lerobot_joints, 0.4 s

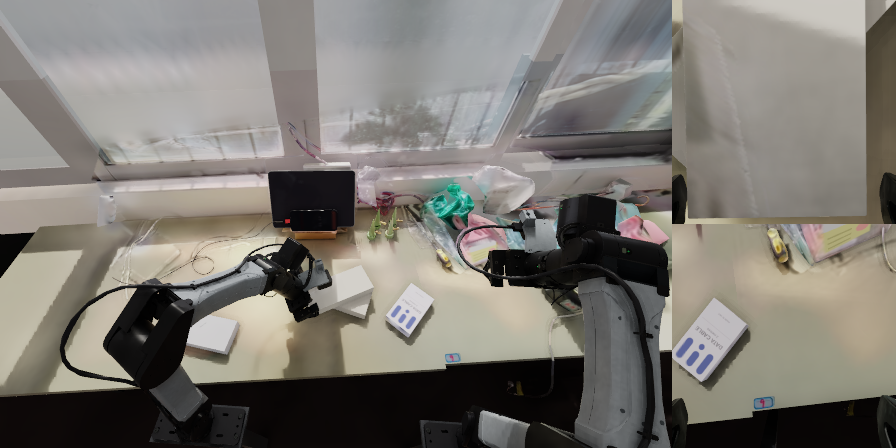R joints -14 76 98 -84 -7 -13, 270 -354 317, 47 2 -88, 2 -100 -1, 98. L joints -30 99 62 -33 13 30, 306 89 67, 18 -36 -92, -89 -46 1, 97. Camera -63 -13 836, 65 4 -76, 6 -100 0
{"right_j1.pos": -13.8, "right_j2.pos": 76.2, "right_j3.pos": 97.7, "right_j4.pos": -84.3, "right_j5.pos": -7.1, "right_j6.pos": -13.0, "right_grip.pos": 99, "left_j1.pos": -30.1, "left_j2.pos": 99.3, "left_j3.pos": 62.2, "left_j4.pos": -32.8, "left_j5.pos": 13.0, "left_j6.pos": 30.4, "left_grip.pos": 99}

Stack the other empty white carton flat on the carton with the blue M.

{"right_j1.pos": -13.8, "right_j2.pos": 76.2, "right_j3.pos": 97.7, "right_j4.pos": -84.3, "right_j5.pos": -7.1, "right_j6.pos": -13.0, "right_grip.pos": 100, "left_j1.pos": -30.2, "left_j2.pos": 100.5, "left_j3.pos": 62.1, "left_j4.pos": -31.9, "left_j5.pos": 12.8, "left_j6.pos": 30.4, "left_grip.pos": 92}
